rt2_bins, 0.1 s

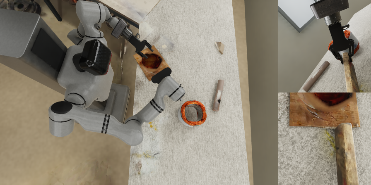R 442 28 68, 21 32 -92, 76 54 36, 25. L 258 212 118, 85 -48 -24, -50 -55 -67, 45. Camera 276 -242 859, -4 27 -96, 99 16 0

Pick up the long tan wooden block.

0 130 130 127 128 128 128 255 126 127 127 128 128 128 79
